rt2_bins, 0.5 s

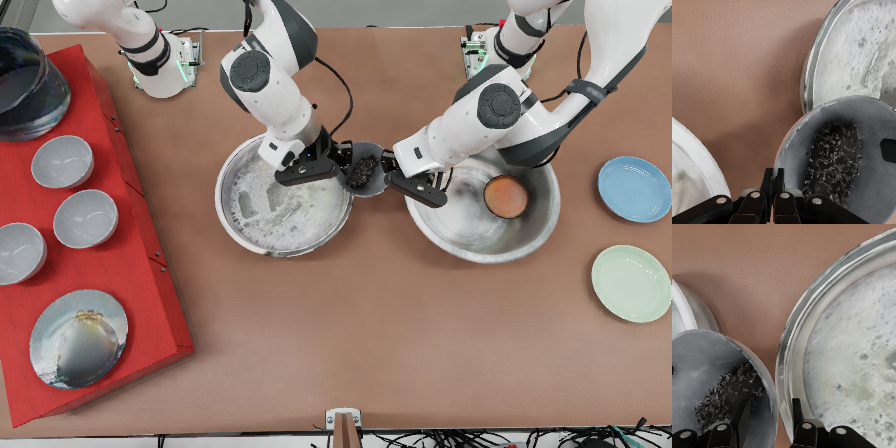R 440 3 227, 3 36 -93, 2 -93 -36, 36. L 459 129 224, -13 -33 -94, -32 -88 35, 5. Camera 850 1 1046, -33 0 -95, 2 100 -1

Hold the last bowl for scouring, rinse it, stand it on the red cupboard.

0 127 127 128 128 128 128 151 128 128 128 128 128 128 255
